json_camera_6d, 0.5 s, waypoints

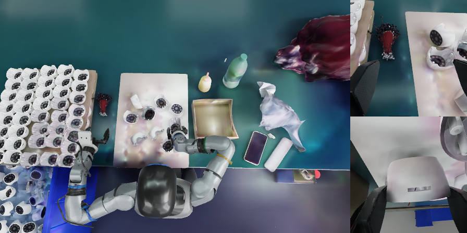R 3 57 1064, -12 -37 92, -99 9 -9, 62. L -338 59 938, 12 -73 67, 99 6 -11, 81. Camera 1087, -1 -29 -96
{"right": {"position": [0.003, 0.057, 1.064], "rotation": [0.053, 0.923, 0.381, -0.991, 0.095, -0.092], "gripper": 0.062}, "left": {"position": [-0.338, 0.059, 0.938], "rotation": [-0.041, -0.676, -0.736, 0.992, 0.059, -0.110], "gripper": 0.081}}

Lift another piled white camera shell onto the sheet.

{"right": {"position": [0.003, 0.059, 1.064], "rotation": [0.054, 0.923, 0.381, -0.991, 0.096, -0.094], "gripper": 0.081}, "left": {"position": [-0.338, 0.059, 0.937], "rotation": [-0.041, -0.675, -0.736, 0.992, 0.059, -0.110], "gripper": 0.082}}
